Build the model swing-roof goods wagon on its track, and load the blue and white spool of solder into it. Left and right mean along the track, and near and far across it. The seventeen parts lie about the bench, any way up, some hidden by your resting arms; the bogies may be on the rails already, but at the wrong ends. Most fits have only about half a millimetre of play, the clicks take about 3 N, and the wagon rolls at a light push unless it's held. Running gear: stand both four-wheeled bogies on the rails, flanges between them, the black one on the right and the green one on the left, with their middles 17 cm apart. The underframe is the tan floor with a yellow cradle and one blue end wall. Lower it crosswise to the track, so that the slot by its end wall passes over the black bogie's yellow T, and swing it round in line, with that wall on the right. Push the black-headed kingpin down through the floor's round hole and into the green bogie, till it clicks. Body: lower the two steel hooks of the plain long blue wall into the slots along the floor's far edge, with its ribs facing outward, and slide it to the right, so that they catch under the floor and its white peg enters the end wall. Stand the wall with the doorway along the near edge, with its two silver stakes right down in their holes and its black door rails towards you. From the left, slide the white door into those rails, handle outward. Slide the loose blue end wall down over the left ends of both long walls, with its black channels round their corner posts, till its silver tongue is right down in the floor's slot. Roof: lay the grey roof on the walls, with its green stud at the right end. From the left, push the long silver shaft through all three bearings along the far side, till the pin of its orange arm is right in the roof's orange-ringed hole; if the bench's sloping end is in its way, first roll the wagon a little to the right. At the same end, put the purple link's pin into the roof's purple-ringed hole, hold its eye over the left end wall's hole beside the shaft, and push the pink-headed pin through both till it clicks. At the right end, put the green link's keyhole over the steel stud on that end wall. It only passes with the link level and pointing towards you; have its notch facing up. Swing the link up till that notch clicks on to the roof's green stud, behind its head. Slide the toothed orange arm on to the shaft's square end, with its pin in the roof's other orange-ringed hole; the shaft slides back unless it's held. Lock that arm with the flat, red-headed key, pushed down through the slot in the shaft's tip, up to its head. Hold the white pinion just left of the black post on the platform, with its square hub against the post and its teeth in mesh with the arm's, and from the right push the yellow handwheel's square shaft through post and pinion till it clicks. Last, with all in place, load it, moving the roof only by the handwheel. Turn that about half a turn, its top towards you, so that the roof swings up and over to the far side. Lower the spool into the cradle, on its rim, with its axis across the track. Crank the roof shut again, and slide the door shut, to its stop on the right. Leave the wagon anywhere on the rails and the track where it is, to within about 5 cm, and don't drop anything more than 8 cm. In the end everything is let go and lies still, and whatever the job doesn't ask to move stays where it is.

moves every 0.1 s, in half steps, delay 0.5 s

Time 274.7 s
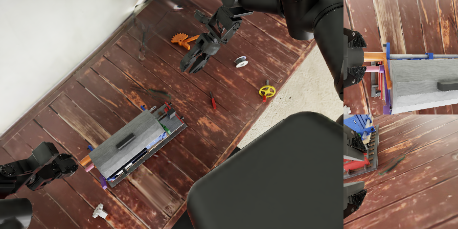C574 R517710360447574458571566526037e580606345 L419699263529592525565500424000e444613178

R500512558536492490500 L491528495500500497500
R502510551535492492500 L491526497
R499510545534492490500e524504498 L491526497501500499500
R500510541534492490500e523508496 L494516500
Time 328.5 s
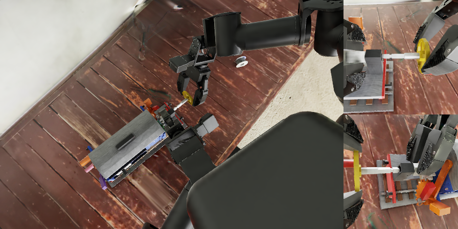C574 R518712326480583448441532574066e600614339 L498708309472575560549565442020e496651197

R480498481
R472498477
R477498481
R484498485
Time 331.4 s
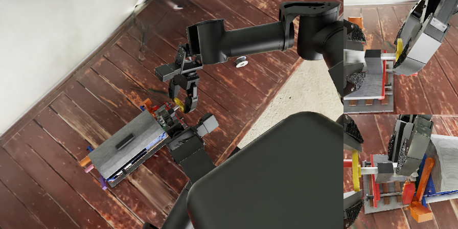C574 R510712318485584447442535573066e592618338 L498708310472575560549565442020e496651197

R485502486
R490500490
R491500492
R488500489
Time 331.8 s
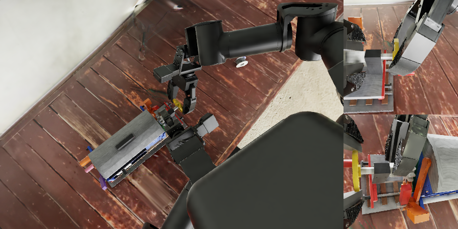C574 R509712318485584448442536573066e590619338 L498708310472575560549565442020e496651197

R487500488
R488500489
R490500490
R490500490
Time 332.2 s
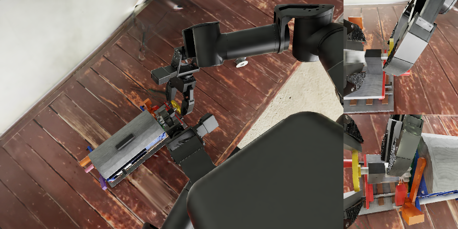C574 R507712316485584448442536573066e589619337 L498708309472575560549565442020e496651197

R490500490
R491500492
R491500492
R491500492
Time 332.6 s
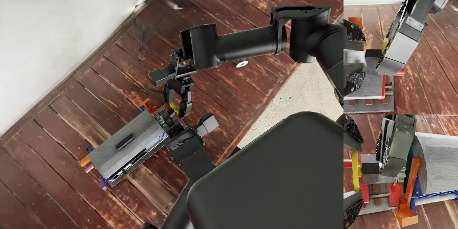C574 R505712314485584448442535573066e588620337 L498708309472575560549565442020e496651197

R491500492
R491500492
R491500492
R491500492
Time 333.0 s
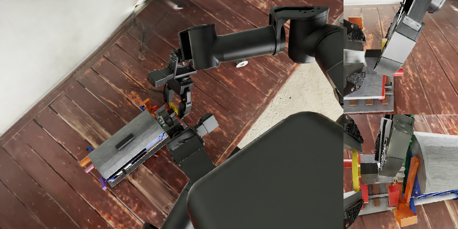C574 R505712314486584448443536574066e587620337 L498708309472575560549565442020e496651197

R491500492
R494500495500500500517 L500500500501500501519
R497500497500500500517 L500500500501500501519
R497500497500500500515 L500500500500500500516
R503502500500500500509 L499500499500500500507
hold
R503502500
R504502498
R504502498
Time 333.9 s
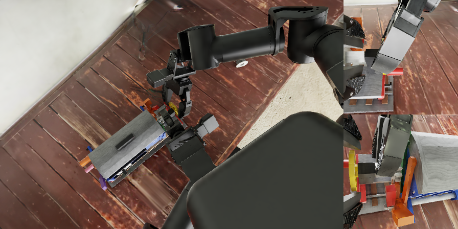C574 R504712314485584448442535574080e586620337 L498709309472575560549565442036e497651197

R504502498
hold
hold
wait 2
R505470515 L524476492507508493500
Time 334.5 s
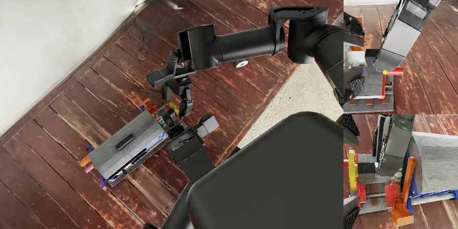C574 R504712314485584448442535574083e587620337 L498708309472575560549565442037e496651196

R508442529 L549452483512516484500
R518454548501504501470 L541438483510514487533
R533482547503508503470 L521432489507508493533
R545498545503512500474 L513428498507504496525
R548508540503512500485 L497434492501502496510
R548516542504512501500 L483434489
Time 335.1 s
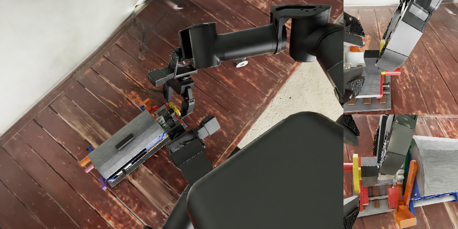C574 R506707316486584448443536574083e589618338 L503703308479573565549565442037e495650193

R554522542504512498500 L470430488499500499500
R533514526501508499500 L483458495
R532512527503508500500e527498492 L468478487497500497500
R541514536506508500500 L450490469491500495500
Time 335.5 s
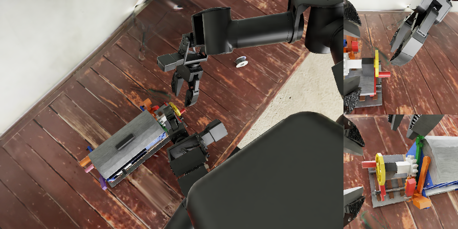C574 R514705326481585451448534578054e597613340 L506690306486572568550564442069e490649190

R557520545507512498500 L430482467494498495500
R536514529504508498500 L454486479
R539514529504506498500 L455490477496500496500
R544514535506506500500 L450494469491500492500
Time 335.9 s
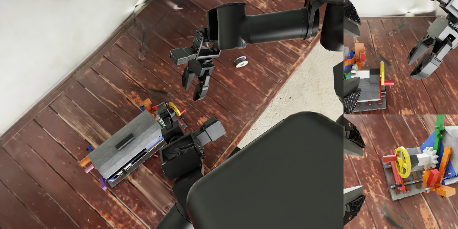C574 R521708332479586453453533582054e604610340 L502682303487573567551563441070e484648190

R559518548508510497500 L428490465491498495500
R539512529506508497500 L453492477
R538510527506506497500 L451494476496498496500
R545510534507506498500 L448496468493500493500
